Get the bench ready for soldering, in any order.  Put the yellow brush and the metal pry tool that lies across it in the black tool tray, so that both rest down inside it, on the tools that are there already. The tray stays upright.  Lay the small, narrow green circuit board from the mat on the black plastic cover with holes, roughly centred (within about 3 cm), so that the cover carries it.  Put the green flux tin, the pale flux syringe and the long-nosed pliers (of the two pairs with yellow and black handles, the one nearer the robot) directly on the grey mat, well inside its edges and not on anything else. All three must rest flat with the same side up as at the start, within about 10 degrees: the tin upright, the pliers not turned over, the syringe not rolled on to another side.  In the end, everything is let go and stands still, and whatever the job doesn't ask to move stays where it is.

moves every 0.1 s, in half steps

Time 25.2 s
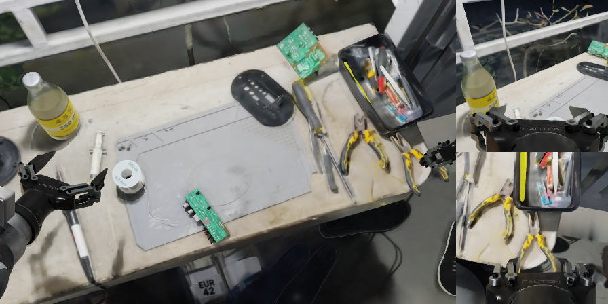C568 R602726340493598516589499545061e618580274 L437702330525558577595500469101e391655185

R475528538498496502510e461522548
R479542537e461532550
R487554528500498498500
R494558511
R497552504
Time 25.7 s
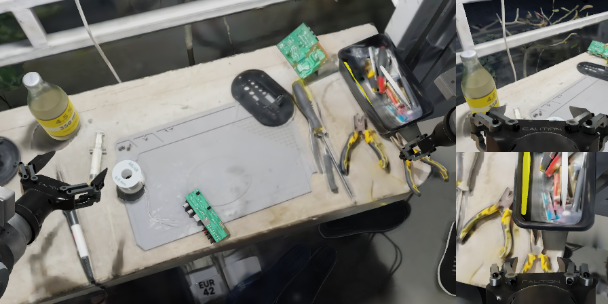C568 R598737347493598516588499547066e611588283 L437702330525558577595500469101e391655185

R502538498
R498526498
R498514500
R498506498
hold
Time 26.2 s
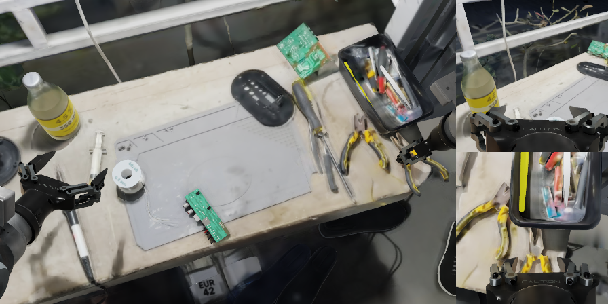C568 R598741347493598516588499547066e611592285 L437702330525558577595500469101e391655185

hold
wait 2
R500502498498500500460
R500502498500500500460
R500502500500500500460
R500502498500500500460
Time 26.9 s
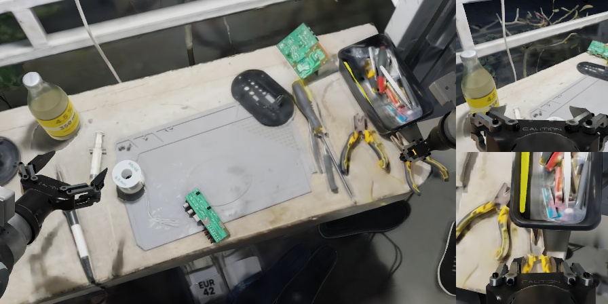C568 R598741348493598516588499547045e610592285 L437702330525558577595500469101e391655185

R500502498498500500460
R500502498498500500460
R500482498
R500462498
R502432502
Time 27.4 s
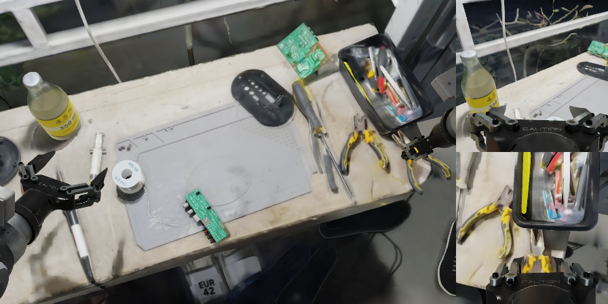C568 R597736347493599515588499547045e611589284 L437702330525558577595500469101e391655185

R504418501
R502434502
R499456506
R502482498
R504494499
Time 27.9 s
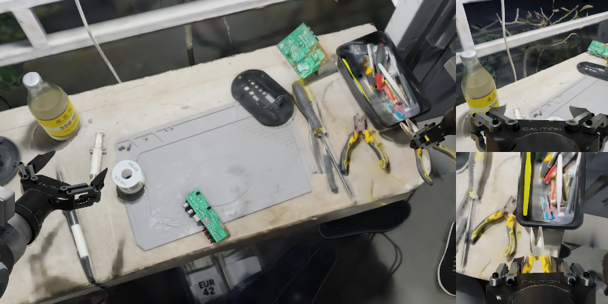C568 R597725348493598516588499547045e612580279 L437702330525558577595500469101e391655185

R505500497
hold
hold
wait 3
R478500500
R457500501
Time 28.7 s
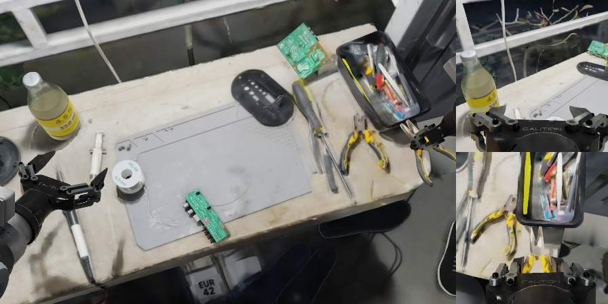C568 R596725347493599516588499547045e610580280 L437702330525558577595500469101e391655185

R408500503
R378502502
R354504497
R357506496
R354506497
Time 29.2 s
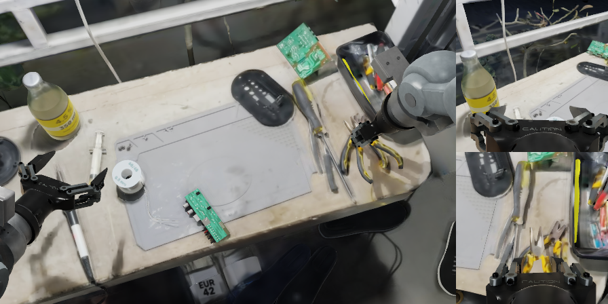C568 R565724348493598516589498546045e598580287 L437702330525558577595500469101e391655185

R356506498
R356504498
R358504500
R358504502e448538532
R358504502e458552529
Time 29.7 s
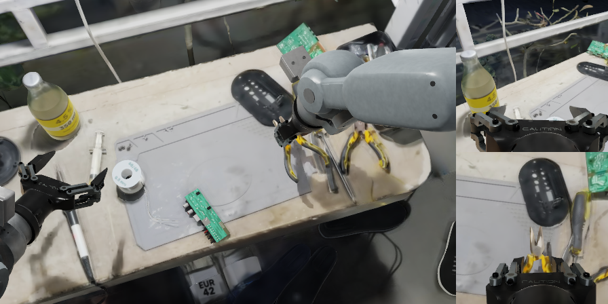C568 R533725349494599516588498547045e583583295 L437702330525558577595500469101e391655185

R374534499
R392560502
R447570499e486590522
R482562501e520586514
R500548500
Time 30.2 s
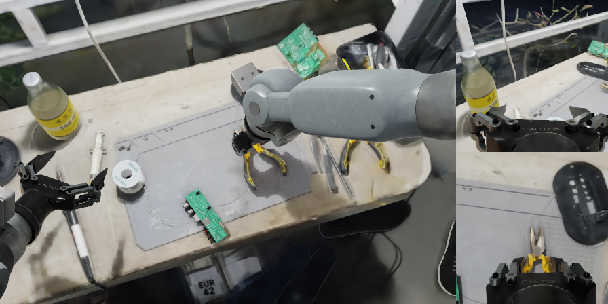C568 R513738349493599516588499547045e576602301 L437702330525558577595500469101e391655185

R494530497
R494512501
R494506499e506512499
R496502499e508510499
hold
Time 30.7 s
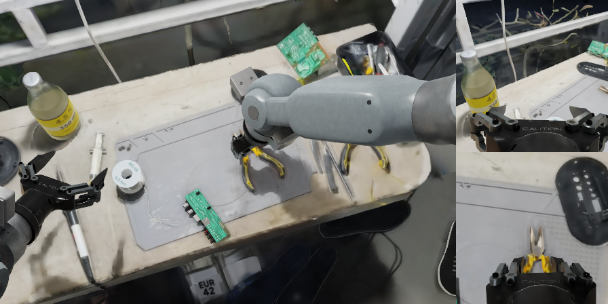C568 R512741349493599516588499547045e576606302 L437702330525558577595500469101e391655185

hold
hold
R498502500500500500518
R498502500500500500518
R500500500500500500516
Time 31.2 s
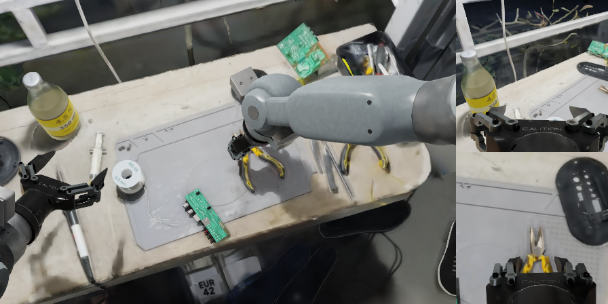C568 R512741349493599516588499547060e576606302 L437702330525558577595500469101e391655185

R500500500500500500505
hold
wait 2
R500476500 L491504494495506503500
R500450500 L480510488492512509500
R520418491504504503500 L455520478485524518500e440400528
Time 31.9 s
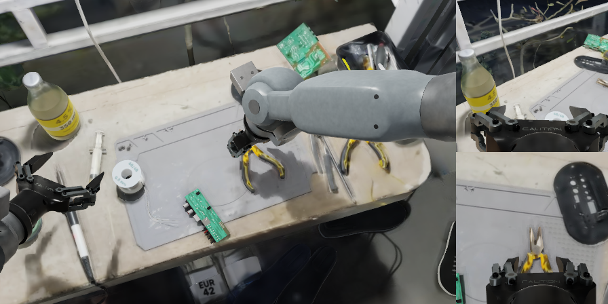C568 R513734348493598516589499546062e580602300 L435703327528563572592502462101e387649187

R543402477508508503500e587440468 L439530465476534524500e432374543
R572422458510510504500e611452454 L425530467475538528500
R581448439509512508500 L421534464473540528500
R597470429509514506500 L419534464473538530500e470426558
R599476430510514504500 L421532466475538530500e475436561
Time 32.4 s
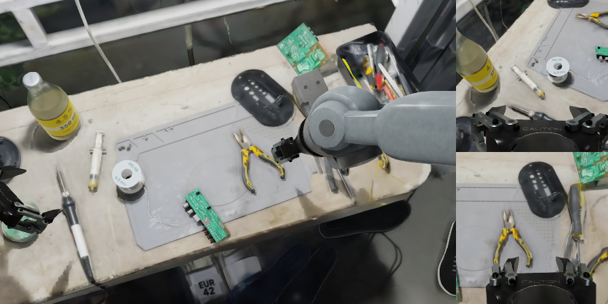C568 R535718338492596527594498535062e607591286 L419712317531585542570510429101e375625200

R600480428510514504500 L425530465473540528500
R599478432510514504500e616508400 L421530464473540528500
R595480433508512503500e612520391 L425528467475538526500
R586480436507510505500 L428530468475536526500
R563484454505508505500 L449522477482526519500
